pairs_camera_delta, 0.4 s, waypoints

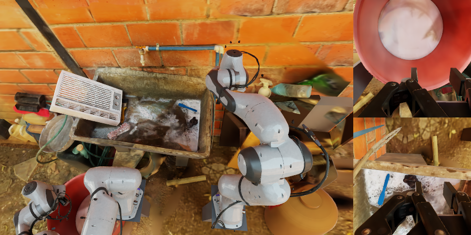R 245 -105 1116, -2 52 85, -4 85 -52, 38. L -704 513 1189, -2 52 85, -83 -49 28, 53. Camera 1240, 2 -51 -86

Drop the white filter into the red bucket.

R: position x=+0 y=+0 z=+0 grip=+1 | L: position x=+0 y=+0 z=+0 rotation rx=+0.6 ry=+0.0 rz=+0.2 grip=+1
